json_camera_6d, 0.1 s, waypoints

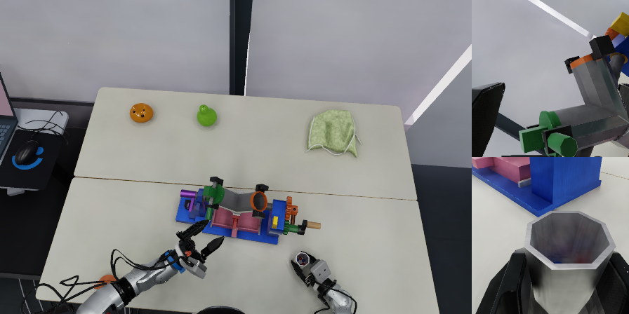R 193 313 1065, -60 -56 58, 79 -54 29, 39. L -58 195 904, 80 -59 6, 42 64 65, 81. Camera 1109, 0 -47 -88
{"right": {"position": [0.193, 0.313, 1.065], "rotation": [-0.155, -0.628, -0.762, 0.788, -0.543, 0.288], "gripper": 0.039}, "left": {"position": [-0.058, 0.195, 0.904], "rotation": [0.419, 0.495, -0.761, 0.421, 0.637, 0.646], "gripper": 0.081}}

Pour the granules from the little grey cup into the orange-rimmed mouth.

{"right": {"position": [0.191, 0.312, 1.065], "rotation": [-0.150, -0.623, -0.768, 0.785, -0.547, 0.291], "gripper": 0.000}, "left": {"position": [-0.058, 0.194, 0.904], "rotation": [0.432, 0.494, -0.755, 0.417, 0.632, 0.653], "gripper": 0.081}}
